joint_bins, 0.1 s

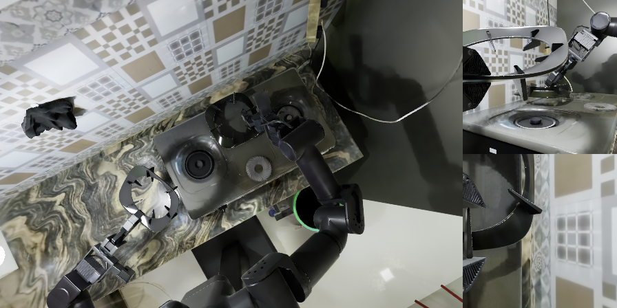R joints -1 -58 -13 -103 -71 62 -13, 498 -491 231, 63 -3 -78, -5 -100 0, 56. L joints 10 35 5 -104 -57 -66 -1, 339 89 293, 36 -93 -6, -2 5 -100, 7. Camera 290 -283 1146, 9 -5 -100, -50 -87 -1

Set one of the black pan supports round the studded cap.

128 128 128 128 128 128 128 37 128 128 128 128 128 128 128 0
